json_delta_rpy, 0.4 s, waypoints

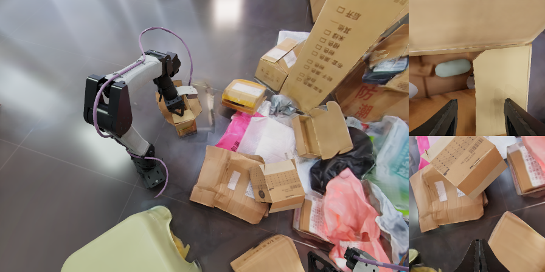R 251 -213 292, 36 49 -79, 39 -85 -35, 0. L 226 411 132, 13 -30 -95, -24 -94 26, 40. Camera 76 -18 810, 23 36 -90, 84 -54 0

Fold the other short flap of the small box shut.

{"right": {"rotation": {"roll": 0.0, "pitch": -0.1, "yaw": 0.0}}, "left": {"position": {"x": 16.3, "y": 74.0, "z": 56.9}, "rotation": {"roll": 15.9, "pitch": -4.2, "yaw": -1.0}, "grip": 0.71}}
